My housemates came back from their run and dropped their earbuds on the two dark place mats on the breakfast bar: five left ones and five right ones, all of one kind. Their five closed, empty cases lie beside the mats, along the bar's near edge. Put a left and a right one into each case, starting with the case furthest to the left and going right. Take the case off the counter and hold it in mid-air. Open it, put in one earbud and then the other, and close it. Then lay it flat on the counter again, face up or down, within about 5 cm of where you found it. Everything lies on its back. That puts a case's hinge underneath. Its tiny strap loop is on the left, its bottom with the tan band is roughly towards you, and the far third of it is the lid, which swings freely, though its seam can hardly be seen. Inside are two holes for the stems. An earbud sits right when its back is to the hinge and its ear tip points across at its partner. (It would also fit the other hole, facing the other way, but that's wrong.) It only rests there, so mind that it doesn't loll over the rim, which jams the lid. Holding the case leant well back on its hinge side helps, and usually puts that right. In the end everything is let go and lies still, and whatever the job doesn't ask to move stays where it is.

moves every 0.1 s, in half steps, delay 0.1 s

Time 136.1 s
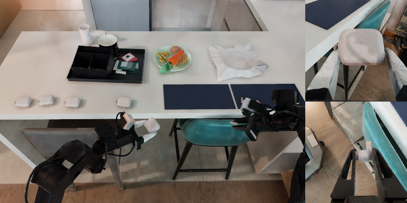C552 R575668357441571538548494587023 L502676360588509546547489412059

R437484464499482494490 L564504459505528493490
R441484466499482494490 L559504461506526494490
R440482464499482494490 L560506459504526495490
R440484464499482494490 L562504460505526493490
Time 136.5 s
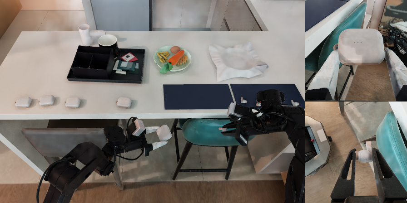C552 R563667350440575528537495593023 L514676352596504529530491405059

R443482467500482496490 L559504461505524493490
R448488467500482496490 L560508460505526493490
R452492467499482494490 L560506460505526493490
R455492467499484494490 L555506463504524495490
